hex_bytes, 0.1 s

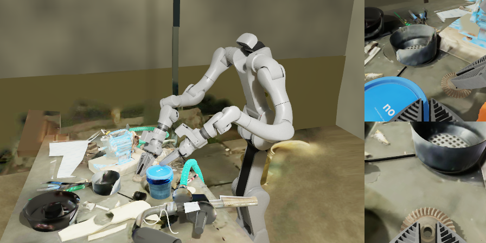R -210 830 1525, -43 79 -43, -71 0 71, 18. L -94 734 1444, -78 62 3, 10 7 99, 7. Camera 870, 0 34 94, 100 0 0

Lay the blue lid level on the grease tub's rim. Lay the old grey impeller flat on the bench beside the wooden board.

800800800800800800FFF800800800800800800FFF
